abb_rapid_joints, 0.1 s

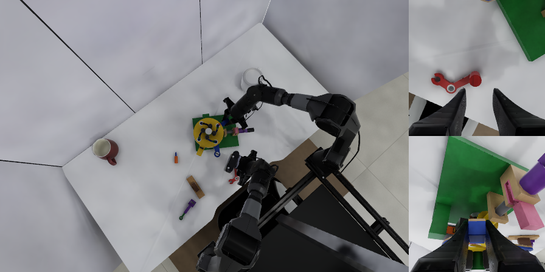R joints 18 116 -74 39 46 87, 374 -92 88, 7 50 -86, -99 13 -1, 18. L joints -68 113 -72 17 53 -104, 188 -16 74, 19 6 -98, 45 -89 3, 32. Camera 240 140 1022, 15 -12 -98, -63 -78 0
T_ROB_R: MoveAbsJ [18.4,116.1,-74.2,38.9,45.5,87.4], vmax, fine, tool0;
T_ROB_R: g_MoveTo 18.0;
T_ROB_L: MoveAbsJ [-67.7,113.5,-72.3,16.9,53.4,-103.9], vmax, fine, tool0;
T_ROB_L: g_MoveTo 31.6;

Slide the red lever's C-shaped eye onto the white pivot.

T_ROB_R: g_MoveTo 7.5;
T_ROB_L: MoveAbsJ [-67.8,113.9,-72.2,17.6,54.0,-104.3], vmax, fine, tool0;
T_ROB_L: g_MoveTo 32.0;
